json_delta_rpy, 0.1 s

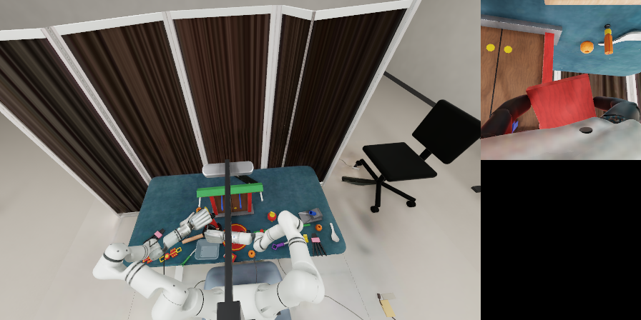R 374 150 202, 83 17 -53, -21 98 -3, 69, tips 0 89 126, -9 146 139, -14 82 80, -29 82 69, -48 84 66. L 402 179 259, 45 -4 -89, 38 -90 23, 80, tips -2 77 128, 11 147 140, 14 82 76, 29 81 63, 47 85 58. Camera -106 -20 1255, 69 -2 -73, -7 -100 -4

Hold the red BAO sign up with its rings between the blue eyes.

{"right": {"grip": 0.26}, "left": {"position": {"x": 1.1, "y": -0.2, "z": -1.8}, "grip": 0.89}}
